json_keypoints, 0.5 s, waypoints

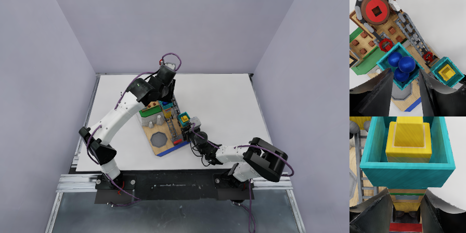R 264 -61 95, 88 44 -21, 45 -89 1, 31. L 333 41 301, 70 -21 -68, -25 -97 3, 37. Camera -173 14 950, 51 -2 -86, -1 -100 1
{"right": {"points": [159.3, -113.6, 119.7, 252.8, -38.3, 94.3, 275.8, -84.3, 94.8]}, "left": {"points": [248.6, 66.1, 382.3, 325.8, 14.0, 301.6, 340.3, 68.9, 300.0]}}

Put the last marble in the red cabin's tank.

{"right": {"points": [159.2, -113.6, 119.8, 256.0, -44.8, 94.4, 272.5, -77.9, 94.7]}, "left": {"points": [246.4, 63.5, 415.6, 320.4, 15.2, 329.8, 334.4, 68.7, 329.7]}}
